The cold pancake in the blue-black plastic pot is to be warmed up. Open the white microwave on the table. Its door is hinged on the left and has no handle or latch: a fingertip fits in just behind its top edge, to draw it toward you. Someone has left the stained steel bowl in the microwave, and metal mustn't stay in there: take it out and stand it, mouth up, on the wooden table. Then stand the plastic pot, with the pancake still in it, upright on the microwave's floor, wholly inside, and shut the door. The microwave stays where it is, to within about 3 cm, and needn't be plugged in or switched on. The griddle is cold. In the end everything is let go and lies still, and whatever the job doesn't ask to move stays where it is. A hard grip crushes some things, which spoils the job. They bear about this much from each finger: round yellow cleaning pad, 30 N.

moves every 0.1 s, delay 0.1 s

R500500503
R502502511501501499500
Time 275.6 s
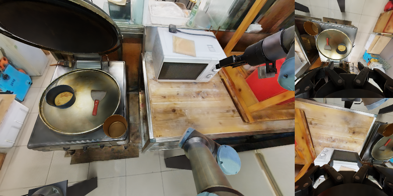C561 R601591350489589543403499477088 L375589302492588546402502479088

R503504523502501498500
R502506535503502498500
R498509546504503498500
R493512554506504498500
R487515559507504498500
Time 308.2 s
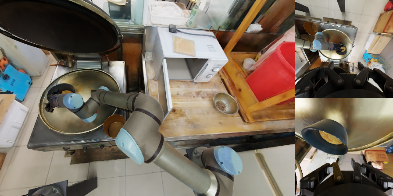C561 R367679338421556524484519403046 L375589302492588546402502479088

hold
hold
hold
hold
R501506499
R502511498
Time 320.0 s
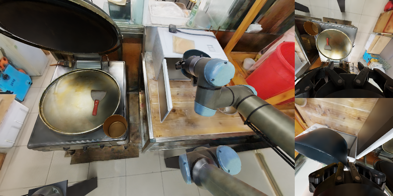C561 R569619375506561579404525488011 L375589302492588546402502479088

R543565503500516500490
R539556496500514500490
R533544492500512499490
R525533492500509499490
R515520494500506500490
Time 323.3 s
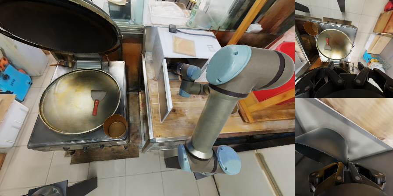C561 R566668425477560577415526454022 L375589302492588546402502479088

R500502500499500500518
R504484485499500500506
R508466470
R510454455
R508459452
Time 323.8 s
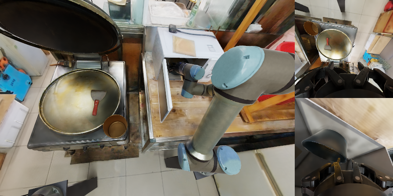C561 R568659417477561576415526454040 L375589302492588546402502479088

R507462449
R507462449
R507462449
R506462449
R502463451498502502500
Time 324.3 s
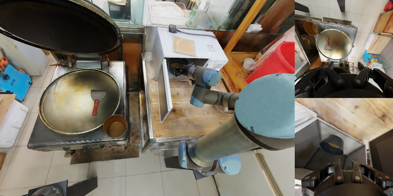C561 R571642393477561576415526454040 L375589302492588546402502479088

R498464453496504503500
R489467457492507506482
R483469459490509507482
R477470461488511509468
R476469462487512510483
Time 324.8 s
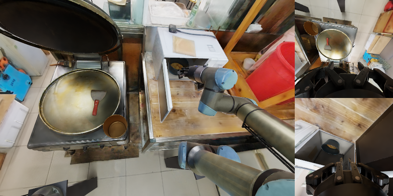C561 R566627373480568570409513462021 L375589302492588546402502479088

R469468469489513509479
R464467475491513507493
R455466483496512503494
R452465487498512501500
R466478494500508500500
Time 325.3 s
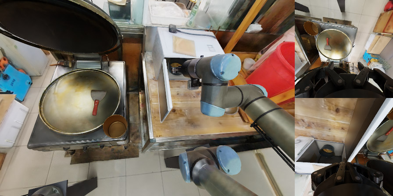C561 R549612363487574565402500480000 L375589302492588546402502479088

R486490498500503500500
hold
hold
hold
hold
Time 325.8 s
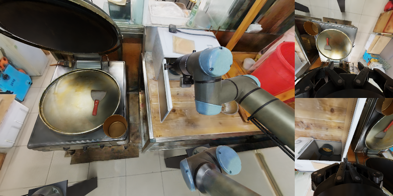C561 R545610362488575566402500482000 L375589302492588546402502479088

R495503499500502500500
R490506499500503500500
R485508499500504500500
R490504501
R490504501
R489505501500502500500
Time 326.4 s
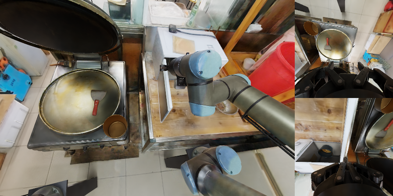C561 R541613362491575566401500486000 L375589302492588546402502479088

R485507500500503500500
R489504500
R491506500501502500500
R492508500
R491511500500502500500
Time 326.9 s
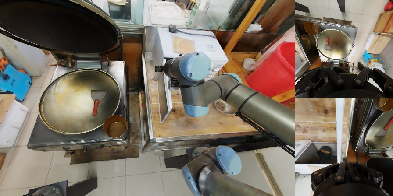C561 R536616362494574567400500490000 L375589302492588546402502479088

R494513500
R497515500
R499516500
R500511500
R499511500
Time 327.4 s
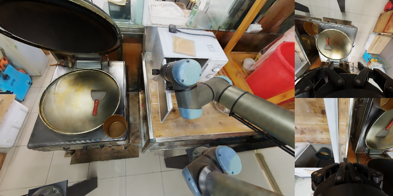C561 R535622362494574566400500491000 L375589302492588546402502479088

R499512500
R500517500
R500511500
R506508500
R511504500
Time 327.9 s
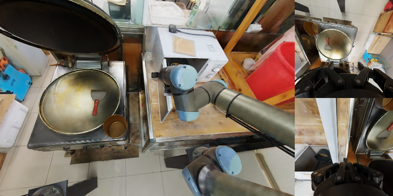C561 R535627362494575566400500491000 L375589302492588546402502479088

R516505500501500500500
R514503500
R514502500
R515500501501500500500
R517500501
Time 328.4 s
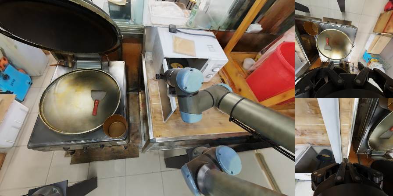C561 R542628362494574567400500491000 L375589302492588546402502479088

R516501501
R515501501
R515501502501500500500
R516501503
R515501504
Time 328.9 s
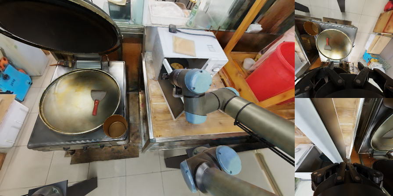C561 R550628363494573569400500491000 L375589302492588546402502479088

R514500505
R514500506501500500500
R515500506
R514500506
R514499507
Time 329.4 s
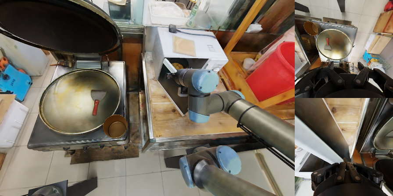C561 R555628365494572569400500492000 L375589302492588546402502479088

R513500508501500501500
R514500509
R512500509
R512499510
R511499511
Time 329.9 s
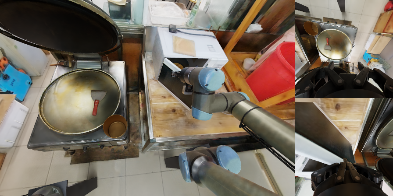C561 R561628369494571570400499492000 L375589302492588546402502479088

R512499512
R510499511501500500500
R510499512
R509499513
R510499514
